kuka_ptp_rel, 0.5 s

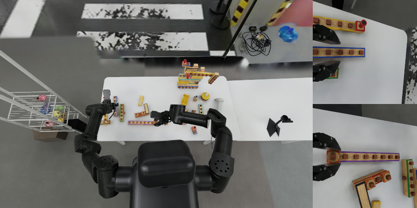R joints -64 -26 97 -89 -40 39 21, 389 31 53, 2 46 -89, 100 -5 0, 31. L joints -35 41 -30 -68 66 54 21, 554 389 64, 46 4 -89, 10 -99 0, 42. Camera 47 22 1337, 37 0 -93, -2 -100 -1

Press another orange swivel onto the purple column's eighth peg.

R: PTP_REL {A1 -0.13, A2 0.08, A3 -0.10, A4 0.01, A5 -0.06, A6 -0.17, A7 0.11}
R: GRIP(43.4)
L: GRIP(43.2)
